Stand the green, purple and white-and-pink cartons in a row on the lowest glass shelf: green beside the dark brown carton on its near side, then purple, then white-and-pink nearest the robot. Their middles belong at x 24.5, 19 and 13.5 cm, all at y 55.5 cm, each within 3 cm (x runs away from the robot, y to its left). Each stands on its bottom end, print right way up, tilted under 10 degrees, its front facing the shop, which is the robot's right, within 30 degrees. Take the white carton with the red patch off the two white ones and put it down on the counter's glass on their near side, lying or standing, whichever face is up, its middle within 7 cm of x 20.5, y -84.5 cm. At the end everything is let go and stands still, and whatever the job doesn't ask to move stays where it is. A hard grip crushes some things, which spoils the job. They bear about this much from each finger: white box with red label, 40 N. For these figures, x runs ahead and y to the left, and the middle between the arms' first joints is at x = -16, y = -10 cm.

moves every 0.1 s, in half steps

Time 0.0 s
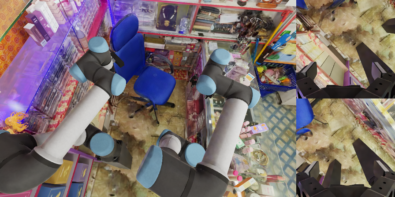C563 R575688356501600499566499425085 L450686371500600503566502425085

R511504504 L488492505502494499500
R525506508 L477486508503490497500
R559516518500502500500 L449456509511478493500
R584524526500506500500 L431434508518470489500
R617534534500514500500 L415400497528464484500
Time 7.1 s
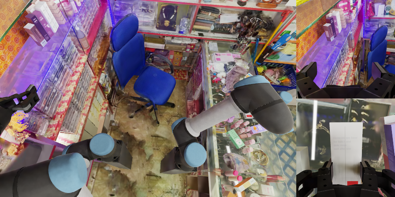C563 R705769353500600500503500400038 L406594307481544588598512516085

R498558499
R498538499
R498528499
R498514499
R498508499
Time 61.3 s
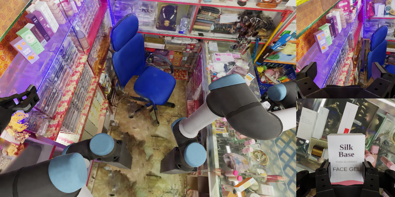C563 R685715350500600500537500407044 L406594307481544588598512516085

R381426562501468498490
R377428561501464498490
R374432556504460495490
R373434553504460493490
R372436551507458492490
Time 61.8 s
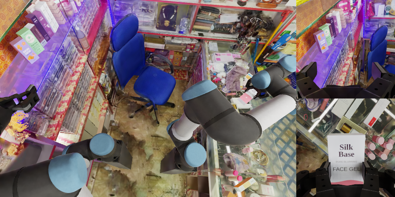C563 R657698363504600503563500422043 L406594307481544588598512516085

R368436547509458490490
R366438542512458489490
R364440540514458488490
R364442540519458487490
R363442537523458486490
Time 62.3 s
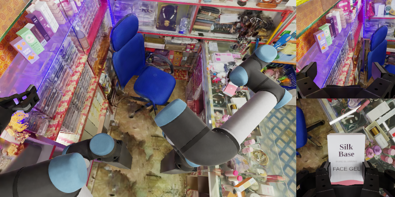C563 R626684373511598517585500447043 L406594307481544588598512516085

R362444533525458487490
R362444529527458487490
R358446526528458490490
R357446523530458492490
R356448519529458494490
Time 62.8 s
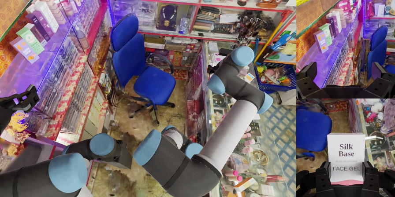C563 R594670379509590542598500478043 L406594307481544588598512516085

R355450516529458494490
R354452512530458497490
R353452509530458499490
R352452505531458501490
R351454502529458502490
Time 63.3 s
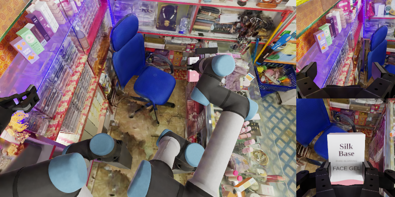C563 R557657381491576565599500515043 L406594307481544588598512516085

R352456499530458505490
R351458496529458507490
R350460492529458509490
R349460489528458511490
R350462485525458514490
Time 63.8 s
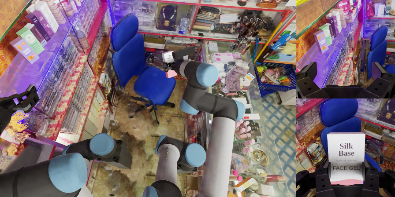C563 R526648379466560572590499543044 L406594307481544588598512516085

R348464483524458516490
R350468479524458518490
R348470476524458518490
R349472475521460519490
R349474475521462521490
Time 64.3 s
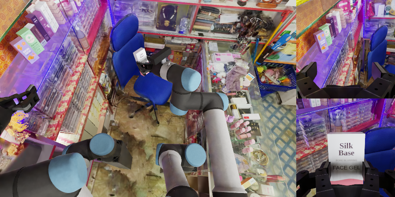C563 R491639374435539566571499570044 L406594307481544588598512516085

R349478473518468522490
R350480471518470524490
R349482468516476522490
R351482467514478521490
R349482466513484519490
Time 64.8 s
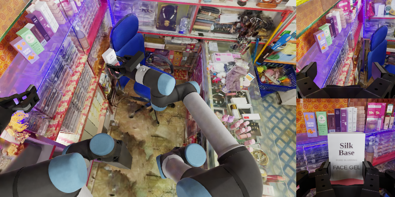C563 R456634367418517554555500583044 L406594307481544588598512516085

R351484469511486518490
R349486468508492515490
R350490471506494514490
R349492473505498512490
R349496475505498510490
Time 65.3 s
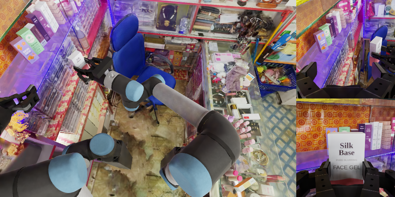C563 R422630360414503550550500586044 L406594307481544588598512516085

R348498478505500506490
R346500484
R362502493
R379504498
R418508502
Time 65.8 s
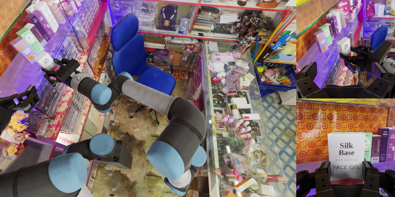C563 R391629357414500550550500586044 L406594307481544588598512516085

R443508503
R474508503
R487506502
R496508501
R496506501
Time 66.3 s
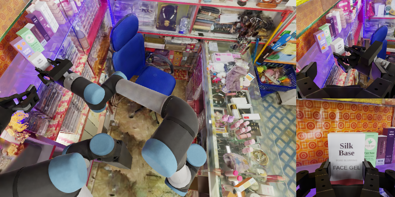C563 R386630357414501550550500586044 L406594307481544588598512516085

R498504501
hold
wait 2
R491502501
R480502502
R456504507
